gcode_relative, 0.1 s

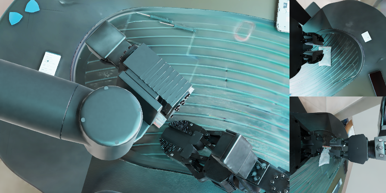R 280 -31 38, 47 71 -53, 83 -55 0, 0. L 328 8 47, 4 5 -100, 73 -69 0, 20. Camera 147 3 838, 26 2 -97, -1 -100 -2

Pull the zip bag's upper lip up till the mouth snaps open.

T1 G91 G1 X4.4 Y6.5 Z-1.9
T2 G91 G1 X-0.2 Y0.6 Z-3.9 A0.0 B0.0 C0.0 S18.9
